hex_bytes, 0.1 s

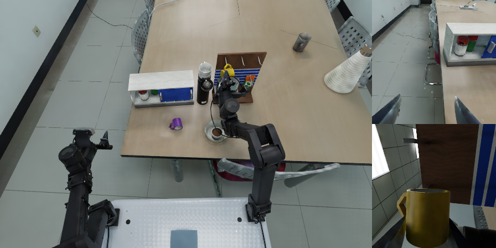R 160 674 640, 2 -25 97, -10 96 25, 46. L -389 743 391, 6 26 96, 100 0 -6, 63. Camera 921, -2 87 50, 100 2 0

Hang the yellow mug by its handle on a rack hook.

80181784F8008008009EB800800800800800800451
